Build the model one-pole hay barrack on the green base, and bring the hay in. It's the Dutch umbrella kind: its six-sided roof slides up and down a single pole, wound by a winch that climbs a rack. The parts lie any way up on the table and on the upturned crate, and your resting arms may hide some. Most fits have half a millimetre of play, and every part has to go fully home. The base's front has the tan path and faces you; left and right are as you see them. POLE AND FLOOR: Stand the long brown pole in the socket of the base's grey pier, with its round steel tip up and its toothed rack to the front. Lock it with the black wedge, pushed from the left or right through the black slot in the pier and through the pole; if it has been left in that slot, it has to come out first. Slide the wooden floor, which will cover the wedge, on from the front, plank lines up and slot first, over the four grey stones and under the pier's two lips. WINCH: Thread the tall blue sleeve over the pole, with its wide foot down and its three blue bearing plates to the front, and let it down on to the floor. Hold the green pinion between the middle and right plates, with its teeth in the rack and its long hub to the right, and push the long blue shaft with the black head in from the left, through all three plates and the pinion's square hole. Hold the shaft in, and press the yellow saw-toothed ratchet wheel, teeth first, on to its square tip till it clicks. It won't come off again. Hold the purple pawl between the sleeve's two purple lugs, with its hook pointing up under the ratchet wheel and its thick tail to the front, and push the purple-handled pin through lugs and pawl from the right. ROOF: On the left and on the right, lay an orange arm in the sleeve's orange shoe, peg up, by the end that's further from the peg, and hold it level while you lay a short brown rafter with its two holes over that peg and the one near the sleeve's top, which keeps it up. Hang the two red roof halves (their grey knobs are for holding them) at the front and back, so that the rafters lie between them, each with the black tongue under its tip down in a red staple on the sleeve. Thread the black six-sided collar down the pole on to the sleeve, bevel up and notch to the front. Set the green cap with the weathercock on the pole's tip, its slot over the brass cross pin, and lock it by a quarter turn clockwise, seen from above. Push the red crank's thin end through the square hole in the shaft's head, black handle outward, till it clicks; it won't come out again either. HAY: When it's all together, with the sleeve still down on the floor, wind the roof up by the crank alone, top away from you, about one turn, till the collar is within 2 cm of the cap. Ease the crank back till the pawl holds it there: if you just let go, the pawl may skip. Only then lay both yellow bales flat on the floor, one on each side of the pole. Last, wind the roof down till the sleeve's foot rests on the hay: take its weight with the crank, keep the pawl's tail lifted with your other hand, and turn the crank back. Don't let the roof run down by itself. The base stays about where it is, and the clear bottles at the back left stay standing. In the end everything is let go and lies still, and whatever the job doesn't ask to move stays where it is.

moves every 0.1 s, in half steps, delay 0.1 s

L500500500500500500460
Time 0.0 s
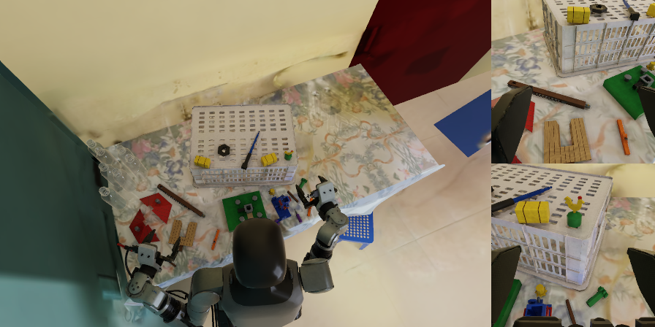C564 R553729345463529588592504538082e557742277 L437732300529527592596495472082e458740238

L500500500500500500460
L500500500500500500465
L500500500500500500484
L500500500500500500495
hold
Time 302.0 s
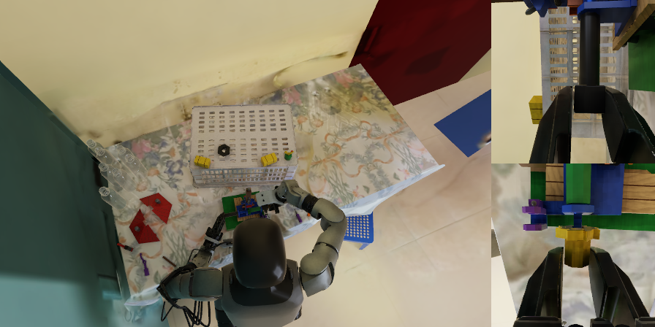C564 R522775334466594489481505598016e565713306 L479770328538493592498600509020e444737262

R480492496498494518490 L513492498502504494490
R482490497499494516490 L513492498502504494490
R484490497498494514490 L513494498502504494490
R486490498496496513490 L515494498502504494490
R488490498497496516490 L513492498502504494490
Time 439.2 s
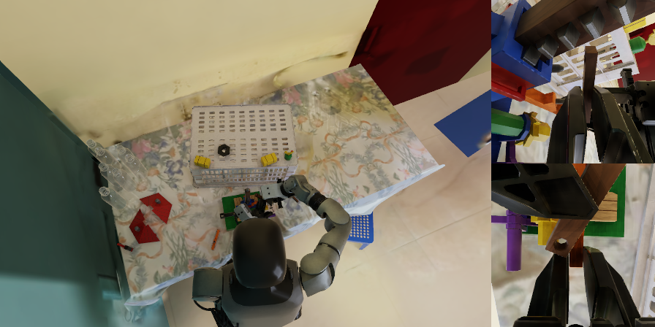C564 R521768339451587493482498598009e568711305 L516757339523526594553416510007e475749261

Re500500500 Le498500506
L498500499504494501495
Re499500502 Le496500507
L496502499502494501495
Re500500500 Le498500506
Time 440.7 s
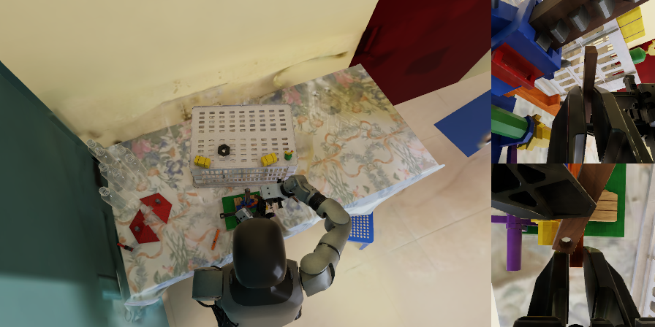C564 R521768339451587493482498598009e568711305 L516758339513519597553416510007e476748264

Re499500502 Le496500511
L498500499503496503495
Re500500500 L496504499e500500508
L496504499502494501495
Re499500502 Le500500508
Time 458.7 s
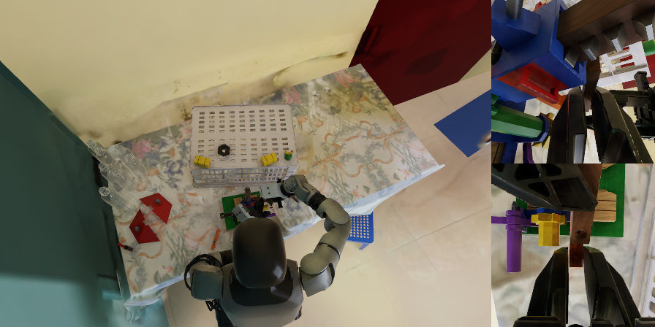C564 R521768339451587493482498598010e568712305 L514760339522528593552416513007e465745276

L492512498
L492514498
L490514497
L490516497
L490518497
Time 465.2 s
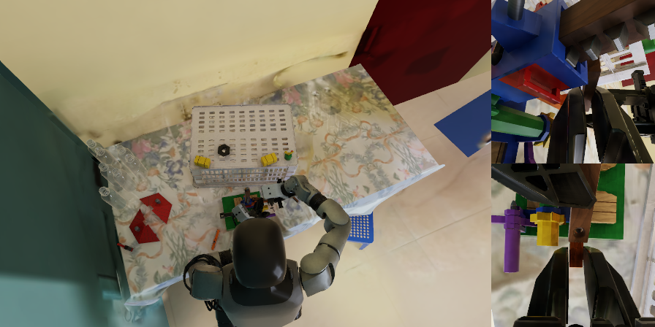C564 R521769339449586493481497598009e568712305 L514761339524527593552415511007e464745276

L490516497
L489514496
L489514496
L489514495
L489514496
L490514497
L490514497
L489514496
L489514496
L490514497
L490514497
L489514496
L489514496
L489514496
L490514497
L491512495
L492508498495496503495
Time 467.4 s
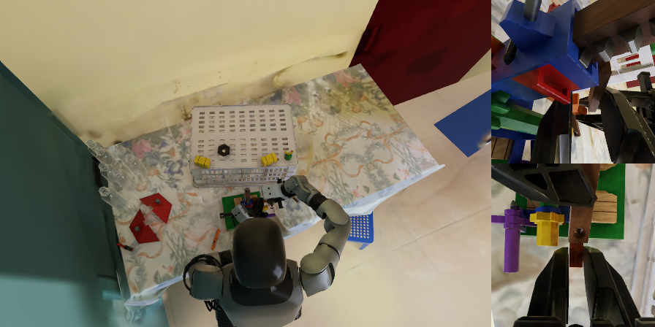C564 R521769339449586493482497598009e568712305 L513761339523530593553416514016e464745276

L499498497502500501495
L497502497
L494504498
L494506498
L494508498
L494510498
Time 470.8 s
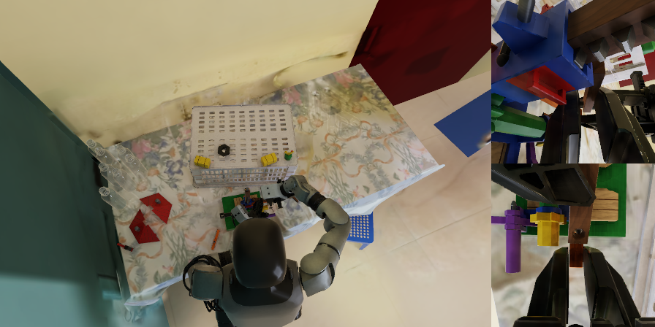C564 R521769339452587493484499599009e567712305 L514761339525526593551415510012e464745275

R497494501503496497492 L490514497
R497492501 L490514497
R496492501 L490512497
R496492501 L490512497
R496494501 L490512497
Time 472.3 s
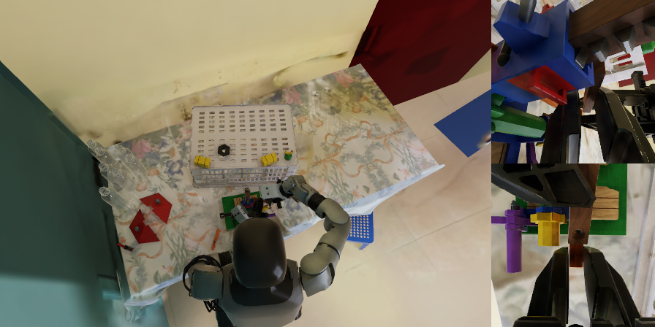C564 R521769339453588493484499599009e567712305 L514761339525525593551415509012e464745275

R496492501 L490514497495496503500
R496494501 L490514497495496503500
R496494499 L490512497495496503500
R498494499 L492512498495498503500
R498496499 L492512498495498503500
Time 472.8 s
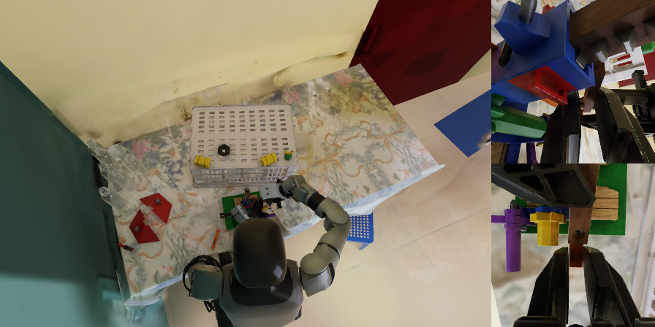C564 R521769339454588494483498599009e567711306 L513761339525525594551415510012e464745275

R497496501 L492512498495498503500
R497496501 L492514498495498503500
R497496501 L490512497495498503500
R496494501 L489512496495498503500
R496494501 L491512495495498503500
R496494501 L491514495494496505500
R496492501 L490514497494496505500
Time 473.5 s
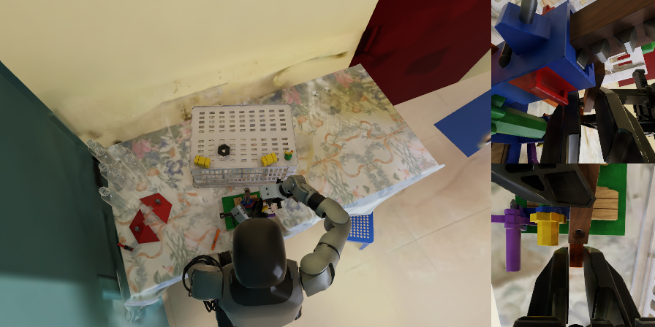C564 R521769339454588494483498599009e567711306 L513761339525525593551415509012e464745275

R496492501 L492514498495496503500
R496492501 L494514498495498503500
R496492501 L494512498
R496492501 L494512498
R494492500 L494512500
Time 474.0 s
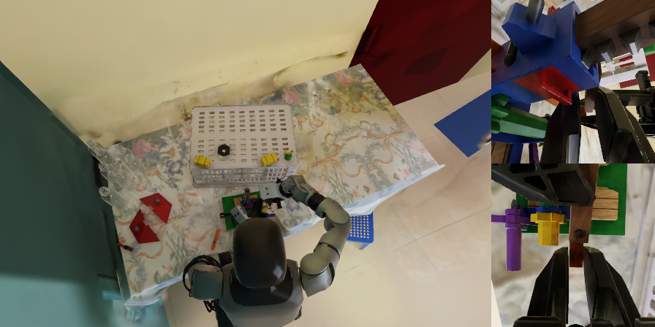C564 R521768339454589494483498598009e567711306 L513762339523527593552415511012e464745275

R494492500 L496506501
R494492500 L496504499
R493492502 L496504499
R493490502 L497506497
R493490502 L497506497
R493492502 L496506499
R493492502 L496506499
R493490502 L497506497
R493492502 L497506497
R493492502 L496506499
R493492502 L496506499
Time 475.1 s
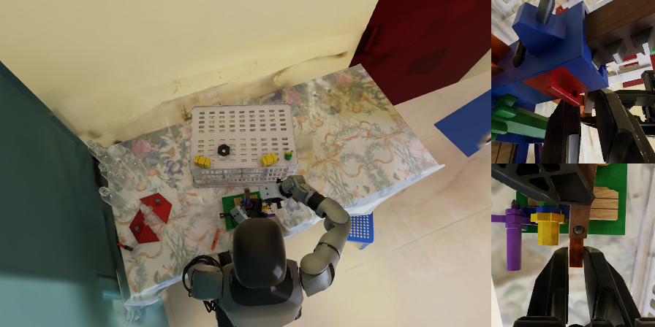C564 R521768339454589494483498599010e567711306 L512762339524527593552415511012e464745275

R493492502 L496506499
R493492502 L497506497
R493492502 L497506497
R493492502 L496506499
R493492502 L496506499
R493492502 L497506497
R495492503 L497506497
R493492502 L497506497
R495494503 L499506497
R495494503 L499506497
R495494503 L497506497
R495494503 L497506497
R495494503 L499506497
R495494503 L499506497
R496494501 L499506497
R496496501 L499506497
R496496501 L499506497
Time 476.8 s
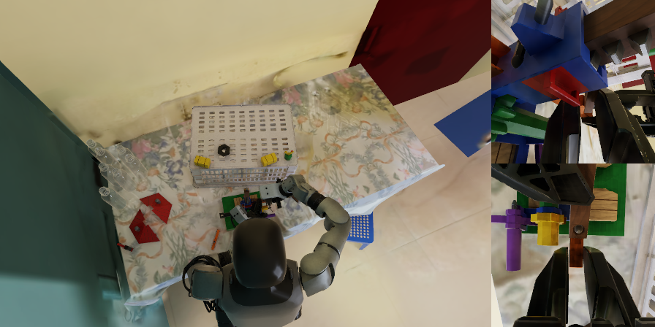C564 R521768339454589493483498598010e567711306 L512762339523527593552415511012e464745275

R496496501 L499508497
R497498501500500500519 L499506497
R498498499500500500519 L499506497
R504502501501502498514 L496506499
R516514497497504495500 L496504499
R517514499497506495500 L496504499
R517514499497506495500 L496504499
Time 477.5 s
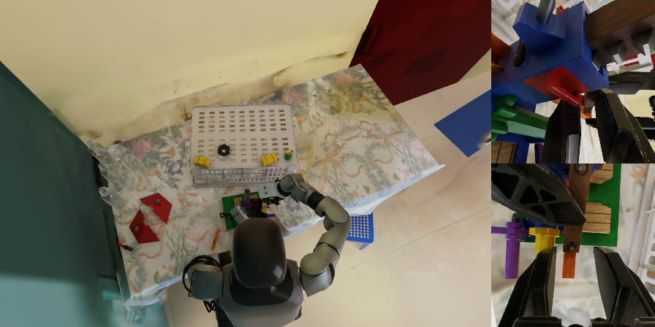C564 R518766339451587493480496598027e567710306 L513762339524527593552416511012e464745275

R517514499496506492500 L496504499
R518516497496506492500 L496504499
R520516498496506492500 L496504499
R518516497498506493500 L496504499
R518516497496506492500 L498504499
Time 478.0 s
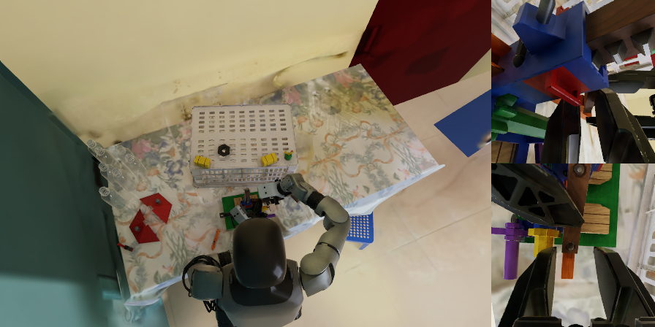C564 R518765339451587494480496598027e567710306 L513762339524527593552416511012e464745275

R518516497496506492500 L498504499
R520516498496506492500 L496504499
R520516498497506495500 L498504499
R520516498497506495500 L498504499
R520516498495506494500 L496504499
R518516497496506492500 L498504499
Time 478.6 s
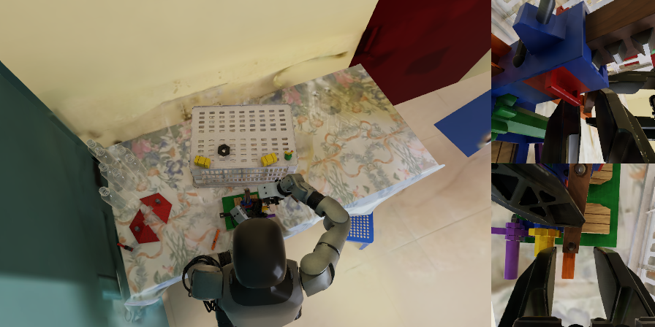C564 R518766339451587494480496598027e567710306 L513762339524527593552416511012e464745275

R520516498496506492500 L498504499
R518516497496506492500 L496504499
R516514497497504495500 L496504499
R518514497498504493500 L498504499
R523504499498504493500 L501500496
R532496499496506492500 L504498493500498500500
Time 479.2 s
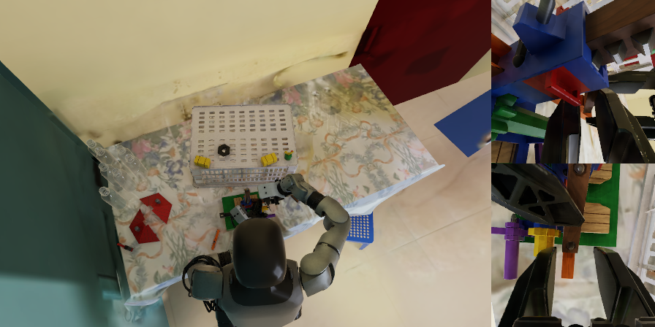C564 R518765339451587494480496598027e567710306 L513762339524527593552416512012e464745275

R533494502495506494500 L504496493
R532494504497508495500 L504496489
R534492506497510495500 L505496485
R537488509497512495500 L504494480
R536488507497512497500 L506494481
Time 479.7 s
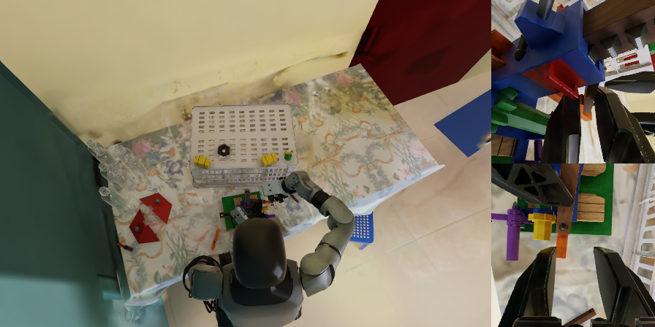C564 R523761341451587495482496598027e570708305 L512762337522528594553416513012e464746273

R536496511497518497500 L506494475503504499500
R533504514496524499500 L508494467502506501500
R532510518496528499500 L510494461500508500500
R536514518497530497500 L513486466504510499500
R540518519496534499500 L524464478511518497500
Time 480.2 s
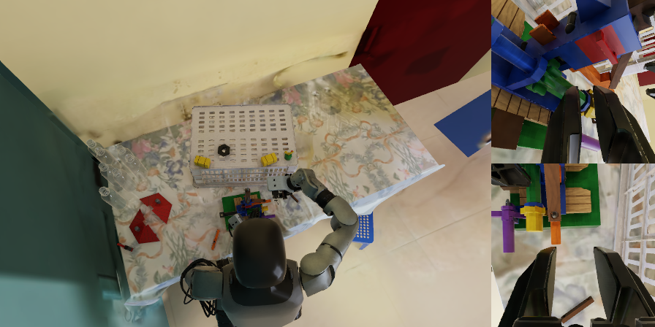C564 R526758344449586501494495600027e572706304 L510766330521534592556419518011e461746270

R544522520496538499500 L521472479508524502500
R541520517494534498500 L522476482507526504500
R543524516494536498500 L522476482508528502520
R544530514494540500500 L519480479505528504520
R543530509494536498500 L518478483503526503510
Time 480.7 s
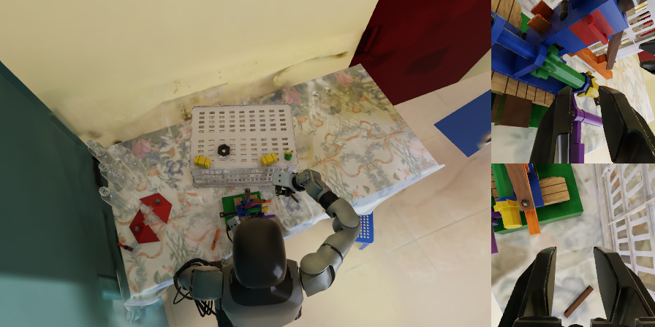C564 R530760348447584512516496599027e573708303 L509766325530538587564424511030e455743270

R542530507494534498500 L519476481503526503500
R541534502493532496500 L512478476503526503500
R542538500492534498500 L506480473503528505500
R536532499493526496500 L512478481504522499500
R533530496493522496500 L514476481504520499500
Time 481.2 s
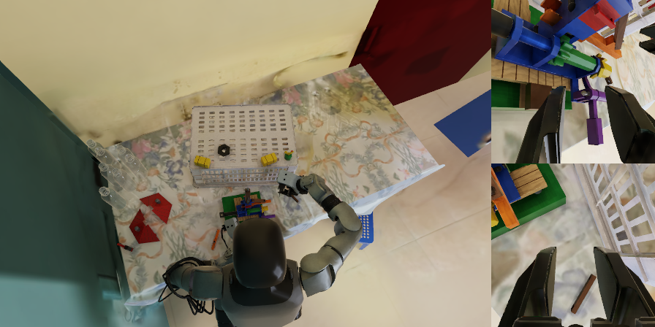C564 R534764350448583521536498593027e575710300 L507767320539545581572431504030e447738271

R535532494494522494500 L508476480504520499500
R536536490492524493500 L501476475505520504500
R535536490492522493500 L501476475503520503500e474478490
R535534490494522494500 L505476476506520502500
R535534488494520494500 L502474480506518502500
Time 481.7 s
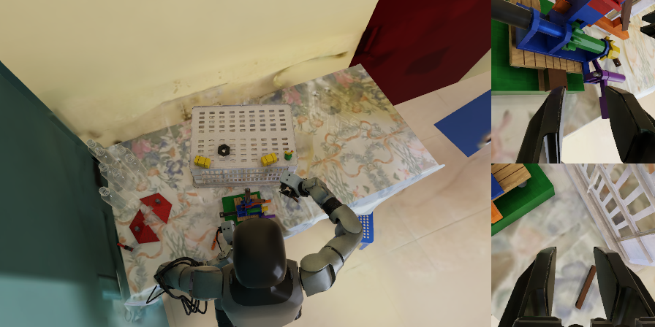C564 R538768350451583527548499588027e576712299 L503768314542551575578437500030e441733270

R536534486492520493500 L501470484508516502500
R538532487492520493500 L498472480506516502500
R538534487492520493500 L497476476506516502500
R536534486492518493500 L497478476506516502500
R538534487492518493500 L499478477504516501500
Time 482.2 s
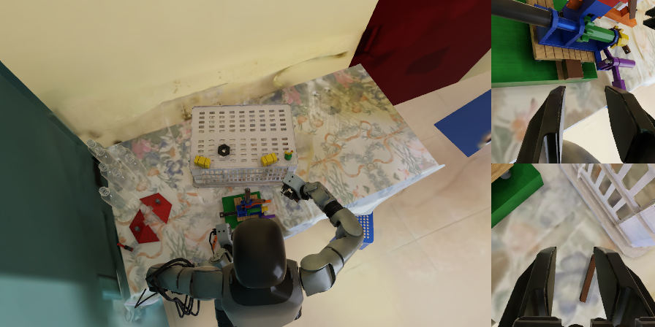C564 R541771350454583532557500582027e577713297 L497766310542555572583444494030e436727268

R534530485492514493500 L507478483504514499500
R534530483492514491500 L507478483504512499500
R536532484492516491500 L503480484506512502500
R539534481492518491500 L493482481505512506500
R539534481492518493500 L494482479505512506500
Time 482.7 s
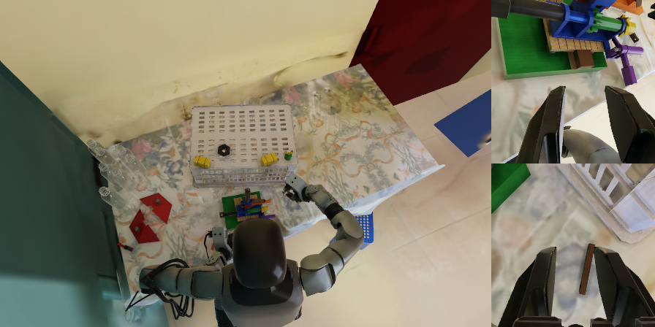C564 R544774350458583535565501576027e577715296 L492766306541559570586451491030e432721266

R538534480490516493500 L494482479505512506500
R539532483490516491500 L496484480505512504500
R537530482492514491500 L504484487504510499500
R533528481492512491500 L504486489506510500500
R533528481492512493500 L500488487505510504500
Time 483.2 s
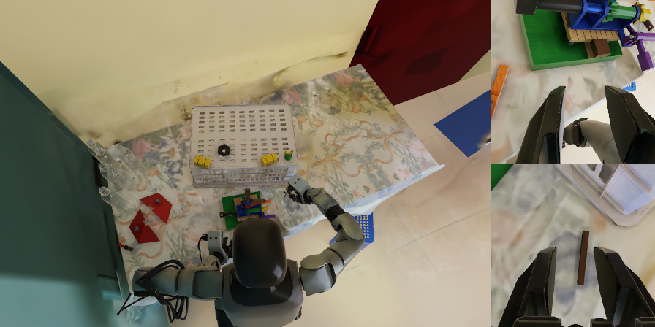C564 R547776349461584538571501571027e578716294 L487766303537563568590458489030e430715264

R535526482492512493500 L492492485506512506500
R536530480490512493500 L493494483506512506500
R536528480490512491500 L493496483506512508500
R536528480490510491500 L495496488505510506500
R530526478492508491500 L495500488505510506500
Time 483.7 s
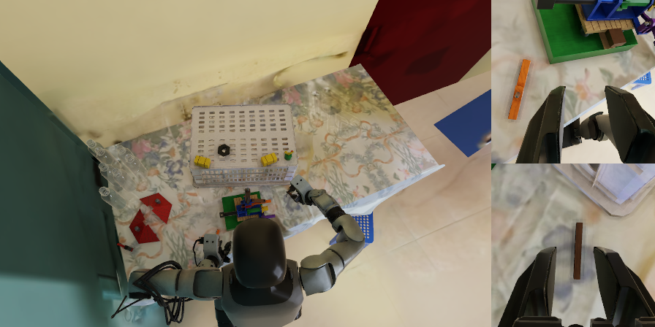C564 R549778349464584539575501566027e578716294 L482766299533566568594468485030e429711263

R527522481492506493500 L493506487505510506500
R523520480492504493500 L491508487506510508500
R520518481492502493500 L491508487506510508500
R522518482492502493500 L491510487506510508500
R522518482492502493500 L491510489504510508500
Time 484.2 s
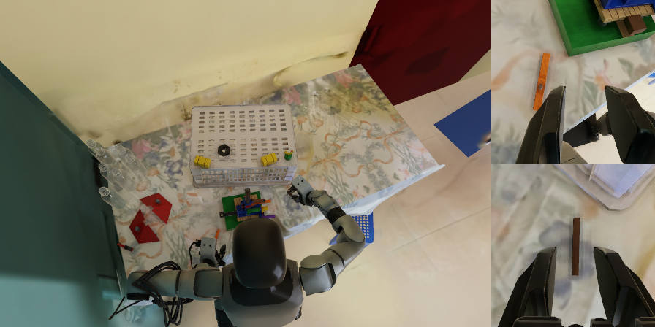C564 R550778349464585540576501565027e578717293 L476770297528567568596478482030e429710262

R522518484494504492500 L493512487504510508500
R522518484494504492500 L493514487504510508500
R520518483494502492500 L495516488505510506500
R520520481492502493500 L497516489503510505500
R523520480492502493500 L499514489503508503500
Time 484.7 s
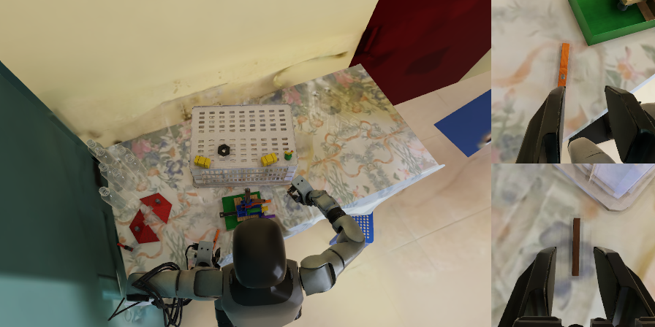C564 R550778349464585540576501565027e578717293 L471774295523569569597488479030e429710261

R522520482492502493500 L502514488501508503500
R522518482492502491500 L504512489502508501500
R524520482492502491500 L505510491502510501500
R522520482492502491500 L507510492502510501500
R522518482492502491500 L511504493501508498500
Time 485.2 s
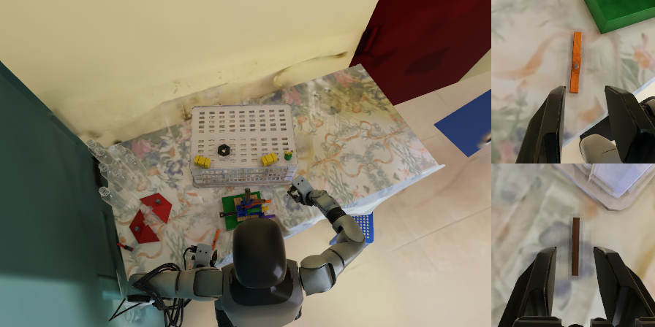C564 R550778349464585540576501565027e578717293 L468777294520569569597494478030e429711260

R522520482492502491500 L513504491501508498500
R522518482492502491500 L511506491501508498500
R522518482492502491500 L509508490501508498500
R522520482492502491500 L511508491501508498500
R522520482492502491500 L513506493501508498500
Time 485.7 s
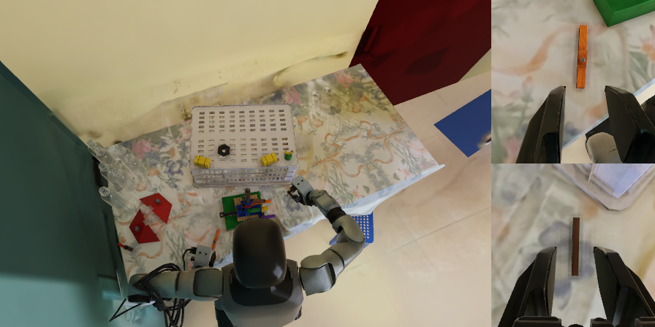C564 R550778349464585540576501565027e578717293 L467779293518570569597497477030e429712260

R522518482494502492500 L513506493499508497500
R522518482492502491500 L511506491499508497500
R520518481492502491500 L511508491499506497500
R522520482492502491500 L511508491501506498500
R522520482492502491500 L511506491501508496500
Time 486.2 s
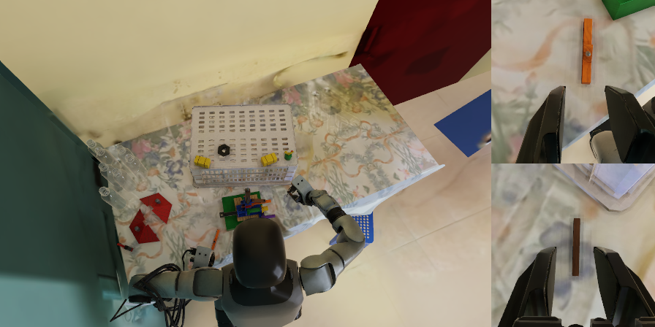C564 R550778349464585540576501565027e578717293 L466781292516570569597500477030e429713260

R522520482492502491500 L511506491501508496500
R522520482492502491500 L513506493499508497500
R522520482492502491500 L513508491499508497500
R522520482492502491500 L513506491499508497500
R522520482492502491500 L514502494499508496500
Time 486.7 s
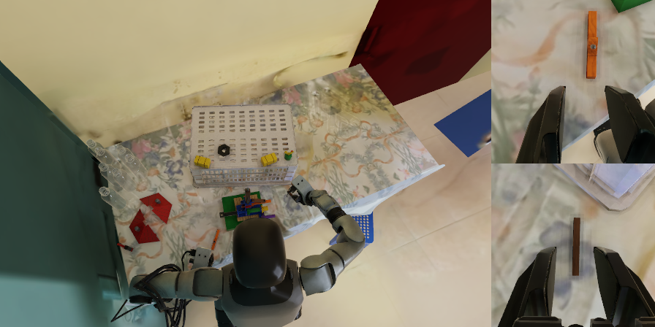C564 R550778349464585540576501565027e578717293 L464782292515571569597502477030e430714260

R522520482492502491500 L518500495500508494500
R518518483494502494500 L518498495500506494500
R514512488495502494500 L518498495500506494500
R510506495 L518498495500506494500
R508504496 L518498495500508494500
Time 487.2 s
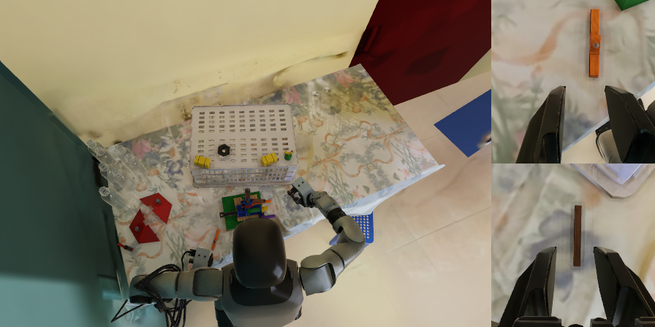C564 R552780347466587537577502564027e578717293 L464782292515570569597503477030e430714259

R505502497 L521498494500508492500
R505502497 L520498496500508494500
R505502497 L518500495500506494500
R505502497 L518500495498508493500
R505502497 L518498495498508493500
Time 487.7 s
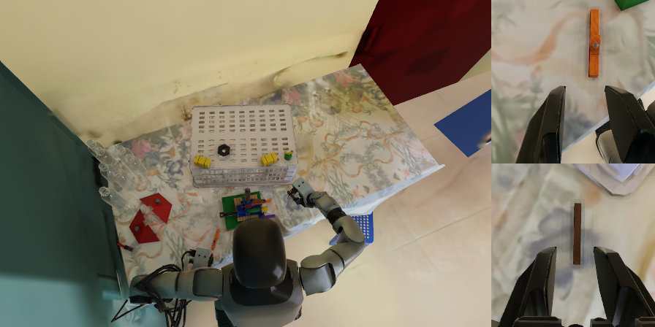C564 R552780347467587537577502564027e578717293 L464782292515570570597502477030e430714259

R505502497 L516498495500506494500
R505502497 L516500495498506493500
R505502497 L518498495500506494500
R503502497 L516500495500506494500
R503502497 L516500495499506496500
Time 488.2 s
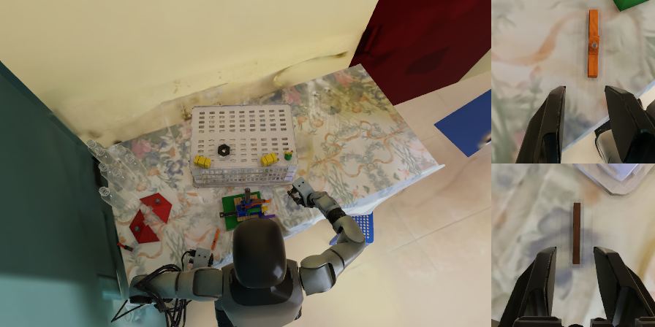C564 R552780347467587537577502564027e578717293 L464782292515570570597502476030e430714259

L518498495500506494500
R503502499 L518498495498508493500
R504502499 L520498496498508493500
R503502499 L518498495498506493500
L519500493498506493500
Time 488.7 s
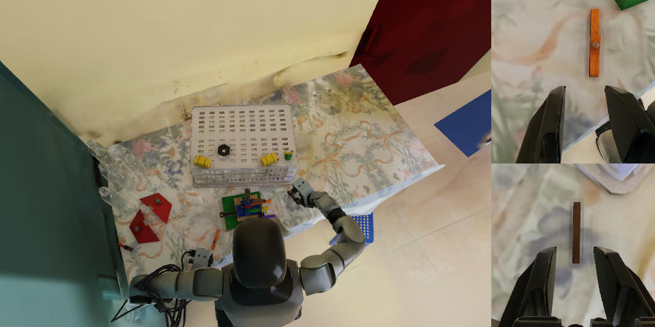C564 R552780347467587537576501564027e578717293 L464782291515570569597503476030e430714259

L519498493498506493500
L518498495500506494500
R501508504e496504501 L518498495500506494500
R498522514502502501500e484514510 L520498496500506494500
R492536525e469526518 L520498496500506494500
R485544529504502499500e457530522 L520498496498508493500
R488546526e456528522 L520498496498508493500
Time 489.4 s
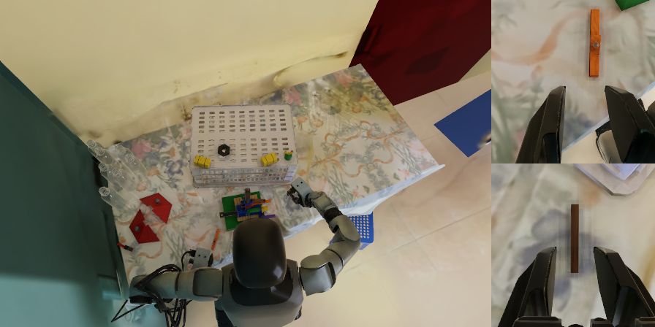C564 R550786350468587538577501563027e575720295 L464782292514570570597503477030e430714259

R495534517e466518517 L518498495498508493500
R500516508e482508509 L518500495498506493500
R501504503 L518500495498506493500
R496500501 L516500495498506493500
R497500501 L518498495500506494500
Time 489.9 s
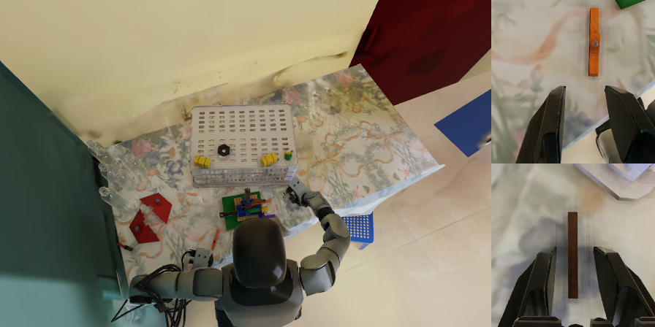C564 R550790351469587539578500563027e570723297 L464782291515571569597503476030e430714259

L518498495500506494500
L518498495500506494500
L518498495500506494500
L520498496500506492500
L520498498500508492500
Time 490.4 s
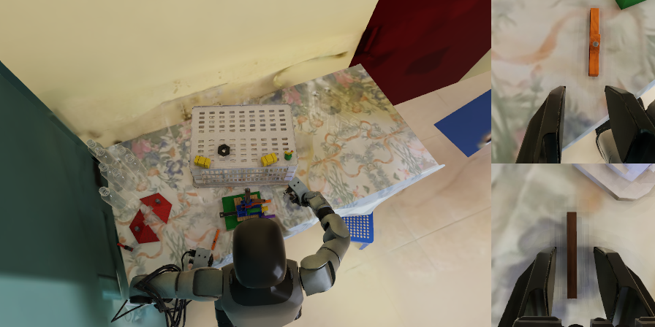C564 R550790352469587539578500563027e570723297 L464782292515570570597503477030e430714259

L518498495500508494500
L518500495500508494500
L518498495500506494500
L518498495500508494500
L518498495498508493500
L518498495498508493500
R498500499498500499473 L518498495498506493500
R498500499498500499473 L519500493498506493500
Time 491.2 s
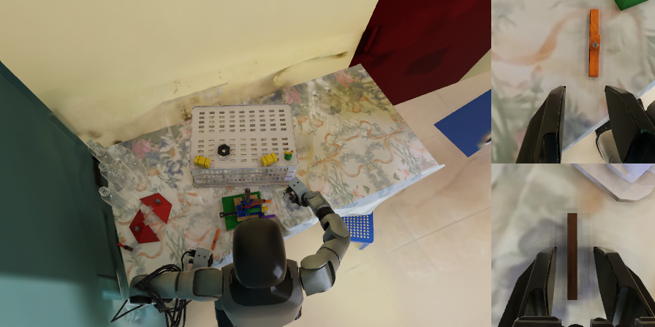C564 R550790352469587539578500563014e570723297 L464782292515570570597502476030e430714259

R500500500499500497486 L518500495498506493500
R502500501500500500495 L518500495500506494500
R503500499500500500495 L516500495498506493500
R502500501500500500495 L516500495499506496500
L516498497499506496500
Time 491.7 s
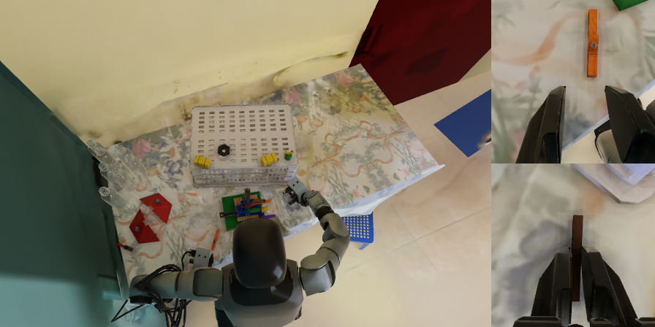C564 R549790352469587539577500563006e569723297 L464782292515570570597502476030e430715259

L516498495500506494500
L518498495498508493500
L520498498500506494500
L518498495498506493500
L519498493498506493500
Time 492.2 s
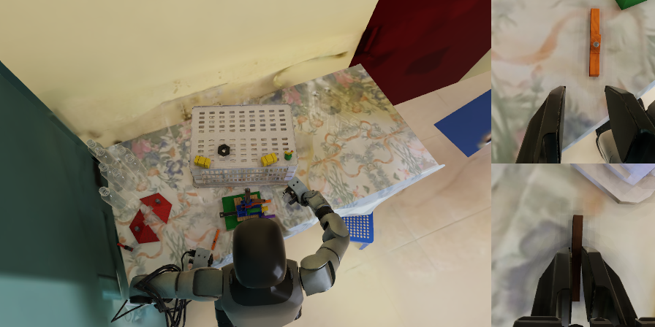C564 R549790352469587539577500563006e569723298 L464782291515570570597502477030e430714259

L518498495498506493500
L518498495500506494500
L518500495498506493500
L518498495500508494500
L518498495500508494500
L518498495500506494500
L518498497500506494500
L518498497500506494500
L518498495498508493500
L518498495498508493500
L518500495498506493500
L518500495498506493500
L518500495500506494500
